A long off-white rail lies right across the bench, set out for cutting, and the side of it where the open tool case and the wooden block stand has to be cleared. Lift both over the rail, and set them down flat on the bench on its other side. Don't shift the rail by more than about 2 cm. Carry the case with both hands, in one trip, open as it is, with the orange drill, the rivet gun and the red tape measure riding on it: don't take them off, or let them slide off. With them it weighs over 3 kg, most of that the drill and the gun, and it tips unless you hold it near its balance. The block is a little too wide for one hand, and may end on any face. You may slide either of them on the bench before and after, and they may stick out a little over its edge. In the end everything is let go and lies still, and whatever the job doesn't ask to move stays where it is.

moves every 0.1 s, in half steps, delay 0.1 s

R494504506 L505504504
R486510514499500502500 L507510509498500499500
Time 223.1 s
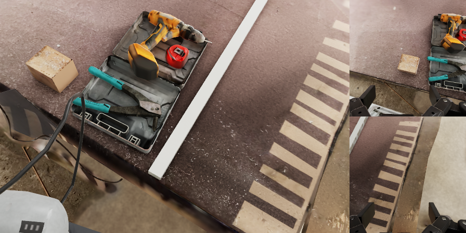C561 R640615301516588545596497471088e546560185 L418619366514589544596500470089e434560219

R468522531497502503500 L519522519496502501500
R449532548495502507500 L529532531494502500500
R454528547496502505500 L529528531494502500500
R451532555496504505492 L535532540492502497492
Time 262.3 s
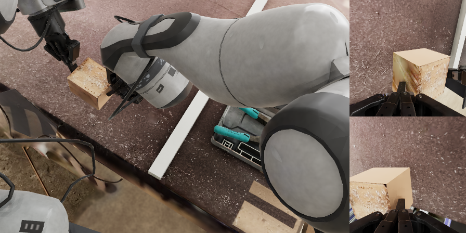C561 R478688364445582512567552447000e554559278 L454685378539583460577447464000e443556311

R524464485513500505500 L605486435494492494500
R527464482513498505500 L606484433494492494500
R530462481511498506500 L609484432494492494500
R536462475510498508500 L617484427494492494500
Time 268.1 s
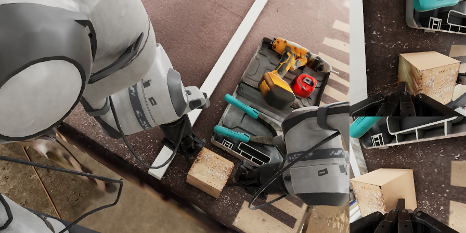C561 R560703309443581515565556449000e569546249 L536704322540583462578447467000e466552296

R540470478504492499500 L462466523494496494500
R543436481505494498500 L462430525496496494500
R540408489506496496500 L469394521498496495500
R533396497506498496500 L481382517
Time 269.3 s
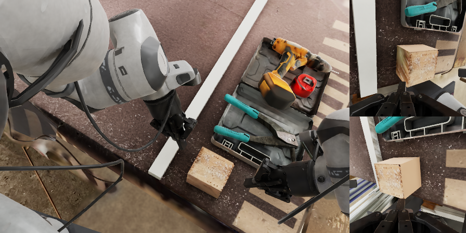C561 R566683303441579514565558451000e556544226 L528684326542582461576445467000e455545280

R518496510 L506486506494494500500
R515496512 L507486509496496499500
R513496511 L508488507
R507496509 L509492505
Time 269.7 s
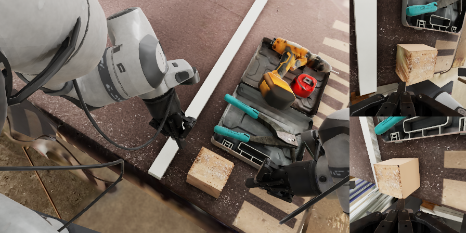C561 R567683303442580515566557451000e556544226 L528683326543581460577444469000e455545280

R504498506 L506496502
hold
hold
hold
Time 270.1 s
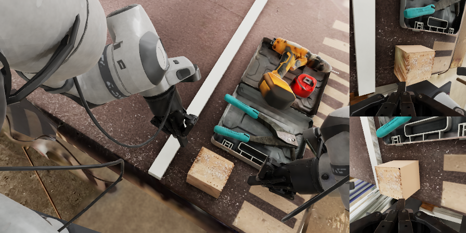C561 R568682304442580515567557452000e556544226 L528682327544581460577444470000e455545280

hold
hold
hold
hold
hold
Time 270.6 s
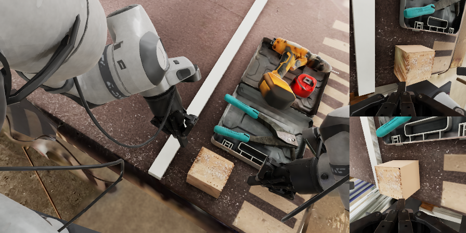C561 R568682304442580515567557452000e556544226 L529682327544581460577444470000e455545280

hold
hold
hold
hold
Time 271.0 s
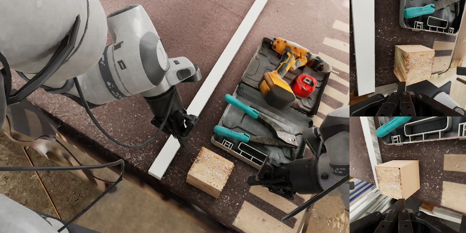C561 R568682304442580515567557452000e556544226 L529682326543581460577444469000e455545280

hold
hold
hold
hold
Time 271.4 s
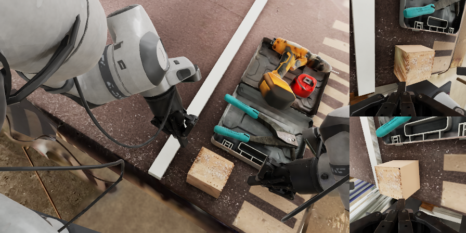C561 R568682304442580515567557452000e556544226 L529682326543581460577444469000e455545280

hold
hold
hold
